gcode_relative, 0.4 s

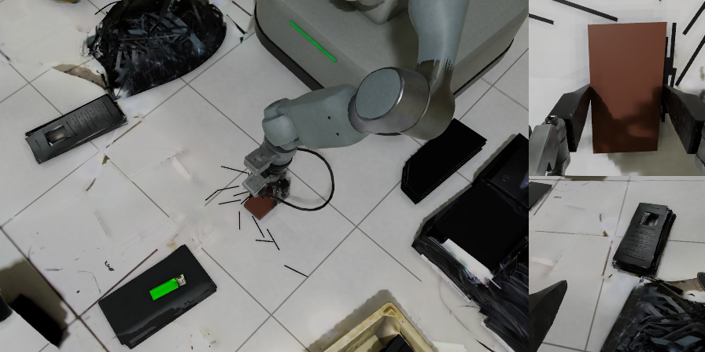R 299 -330 233, 78 23 -58, 27 -96 -2, 101. L 331 160 16, 13 1 -99, 3 -100 0, 56. Camera 787 575 1288, -34 -32 -88, -73 68 4

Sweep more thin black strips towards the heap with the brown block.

T2 G91 G1 X1.0 Y-46.1 Z-0.3 A0.3 B-3.8 C-0.4 S54.6
